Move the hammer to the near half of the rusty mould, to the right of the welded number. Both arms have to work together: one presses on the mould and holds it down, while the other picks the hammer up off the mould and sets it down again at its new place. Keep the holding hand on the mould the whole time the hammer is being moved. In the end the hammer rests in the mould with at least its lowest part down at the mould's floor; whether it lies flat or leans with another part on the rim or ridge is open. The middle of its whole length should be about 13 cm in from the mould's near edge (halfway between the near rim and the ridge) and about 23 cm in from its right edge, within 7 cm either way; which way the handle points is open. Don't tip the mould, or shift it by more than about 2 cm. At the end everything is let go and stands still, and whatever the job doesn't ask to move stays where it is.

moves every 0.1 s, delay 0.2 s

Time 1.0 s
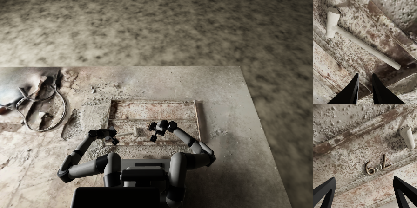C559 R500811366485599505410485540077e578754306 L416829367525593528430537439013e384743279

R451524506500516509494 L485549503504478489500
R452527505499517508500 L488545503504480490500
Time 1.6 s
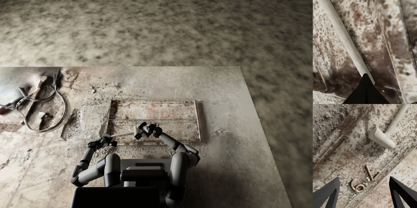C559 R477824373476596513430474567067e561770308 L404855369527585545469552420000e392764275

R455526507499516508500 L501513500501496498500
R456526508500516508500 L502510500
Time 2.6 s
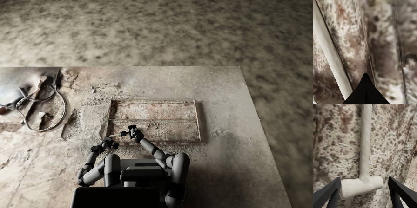C559 R446849381467590527475464590065e524783305 L403867367525582552482557420000e398772275

R501500501 L505505494
L504505495
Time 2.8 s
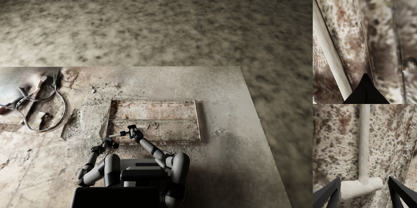C559 R446849381466590527476464590065e523783305 L404867367525581552482557420000e398772274

L504505494
L504504494
L504504494
L504505495
L505505495
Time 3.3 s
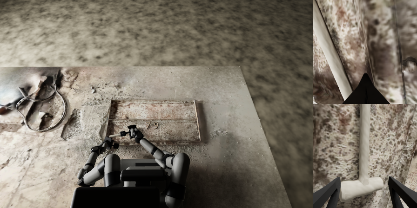C559 R446849381467590527476464590065e523783305 L404867367525581552482557420000e398772274

L504504495
L504504495
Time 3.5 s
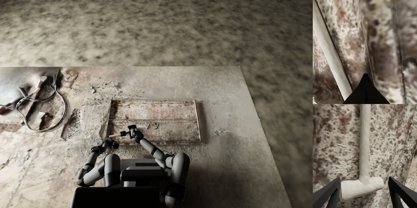C559 R446849381467590527477464590065e523783305 L404867367525581552482557420000e398772274

L503505494
L504505494
L504504495
L504504495
R498508503500500500493 L504505494
R496516505500500500493 L503505494
R493524505499500500486 L503505495
R490526507499500500490 L504504495
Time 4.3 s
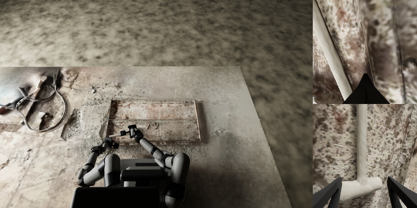C559 R446851383467590528478463590060e521782306 L404867367525581552482557420000e398772274

R488522507500499500480 L504503495
R488516507500499500486 L504504495
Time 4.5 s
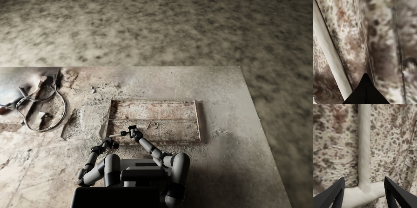C559 R445857383467590528479464591050e517781307 L404867367525581552482557420000e398772274

R490507506501499501492 L504505495
R491501504 L504505494
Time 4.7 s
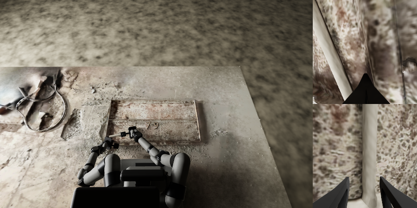C559 R444863384468591527479465591037e512778310 L404867367525581552482557420000e398772274

R495499502500499501467 L504504495
R499500501500499500467 L504504494
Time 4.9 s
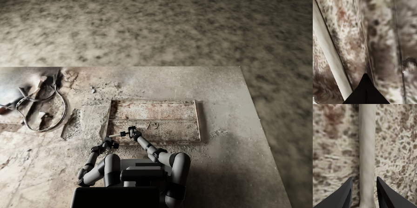C559 R442864385467590528479465591032e509775313 L404867367525581552482557420000e398772274

R499500500500499500481 L504505494
R499499500500499500483 L504505495
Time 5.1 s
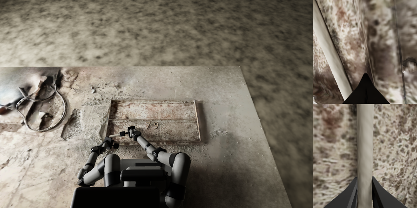C559 R442864386467590528479464591018e507774313 L404867367525581552482557420000e398772274

R499499500500499500483 L504505494
R500500499500499500483 L504504495
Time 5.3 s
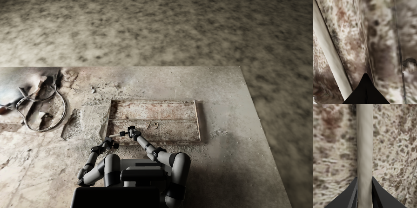C559 R442864386467590527479465591018e507774314 L404867367525581552482557420000e398772274

R500493500 L504504495
R499485500 L504505495
R507476504 L503505494
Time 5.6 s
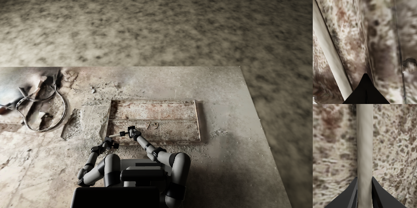C559 R442864385467590527479465591018e508774313 L404867367525581552482557420000e398772274

R512470508 L503504495
R512472508 L504504495
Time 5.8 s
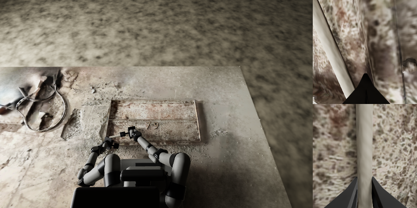C559 R443862384467591526478466592018e511777311 L404867367525581552482557420000e398772274

R508477505 L504504495
R500484503 L504504495
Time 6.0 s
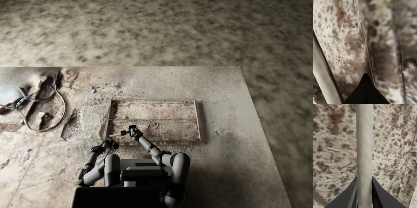C559 R446857385467591526479466591018e517779309 L404867367525581552482557420000e398772274

R495487505 L503505494
R494490505 L503505494
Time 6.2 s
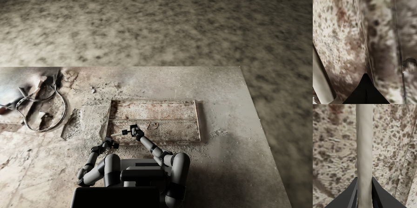C559 R448855385468591526479466592018e520780309 L404867367525581552482557420000e398772274

R494490505 L504504495
R494490505 L504504496
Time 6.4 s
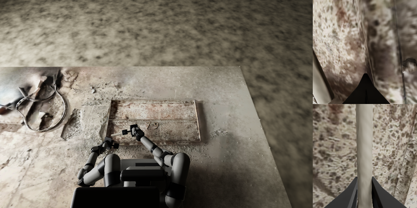C559 R448855385468591526479466592018e520780309 L404867367525581552482557420000e398772274

R494490505 L503504495
R494490505 L503504495
R495491504 L503504495
R496494502 L504504495
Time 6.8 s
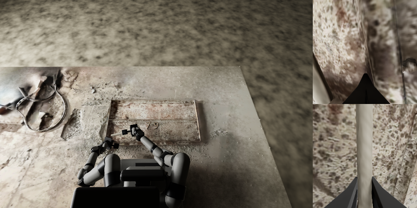C559 R448854386468591526479466592018e520780309 L404867367525581552482557420000e398772274

R497497500 L504504496
R498499500 L503504495
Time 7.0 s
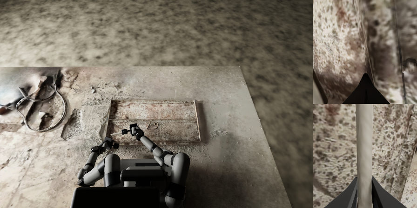C559 R448853386467591527478465591018e520780309 L404867367525581552482557420000e398772274

R498499500 L503504495
L503504495
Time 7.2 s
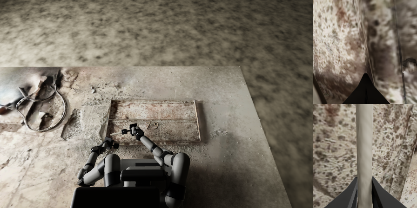C559 R447853386467590527478465591018e520780309 L404867367525581552482557420000e398772274

R498499500 L504504495
R498499500 L503504495
L503504495
L503504495
L504504495
R509499500 L504504495
R519498500 L503504495
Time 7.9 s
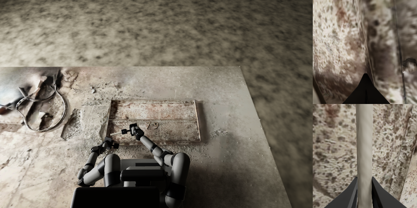C559 R447853386467590527478465591018e520780309 L404867367525581552482557420000e398772274

R539498501 L504505495
R555501501 L504505495
